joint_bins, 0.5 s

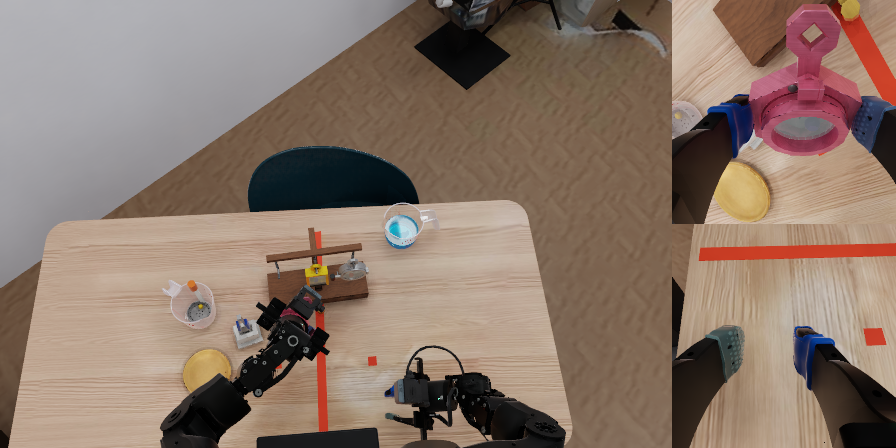R joints 24 59 -73 70 3 32 43, 164 -133 72, 5 79 -61, 100 -6 0, 34. L joints -36 -17 57 83 -16 14 70, 333 54 116, 47 6 -88, -53 -78 -34, 64. Camera -29 -26 1299, 44 -2 -90, -6 -100 -1

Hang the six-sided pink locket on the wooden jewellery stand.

128 128 128 128 128 128 128 92 140 135 109 133 141 181 112 63
